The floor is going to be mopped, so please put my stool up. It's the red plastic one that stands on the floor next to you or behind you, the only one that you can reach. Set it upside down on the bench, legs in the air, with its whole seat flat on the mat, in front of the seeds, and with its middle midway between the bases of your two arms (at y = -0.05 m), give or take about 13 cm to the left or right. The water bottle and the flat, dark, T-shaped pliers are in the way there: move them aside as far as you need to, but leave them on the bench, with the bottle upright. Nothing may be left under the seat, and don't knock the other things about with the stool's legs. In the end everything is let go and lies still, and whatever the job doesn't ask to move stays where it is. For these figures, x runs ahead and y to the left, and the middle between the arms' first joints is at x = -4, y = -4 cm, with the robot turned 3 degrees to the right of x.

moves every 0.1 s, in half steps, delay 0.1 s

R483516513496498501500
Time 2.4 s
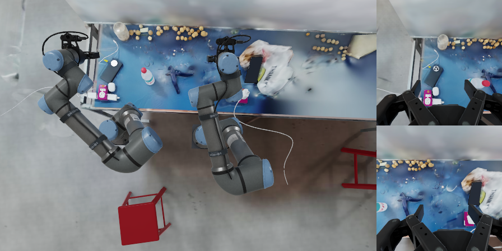C584 R537782370502590545600500497088 L370778375503588548600498497088

R438564545488494502500
R371634577478486504500
R310704585468482506500
R363648550476486505500
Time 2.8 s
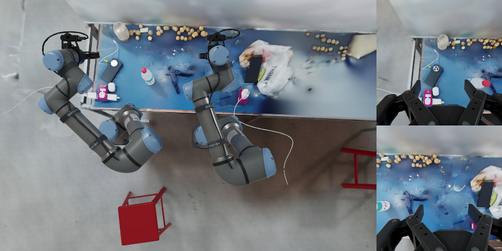C584 R523797379498593536600501502088 L370778375503588548600498497088

R349672525473486502500
R329708494469484497500
R351686490473486495500
R376672459474488495500
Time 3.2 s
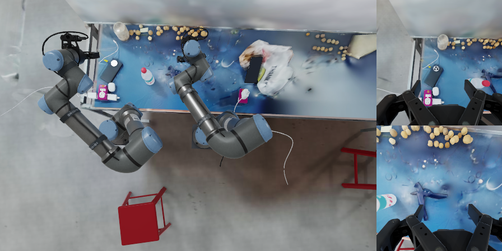C584 R492832383495598518599503511088 L370778375503588548600498497088

R387672440476488492500
R375704417470486490500
R429628437482492492500
R473554468492498497500
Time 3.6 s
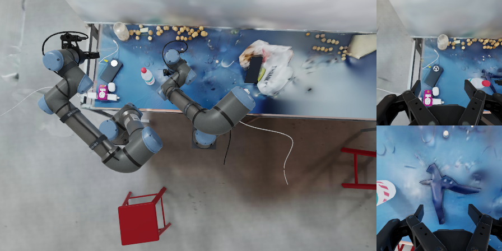C584 R472863373499600502598501518088 L370778375503588548600498497088

R495512491
hold
hold
hold
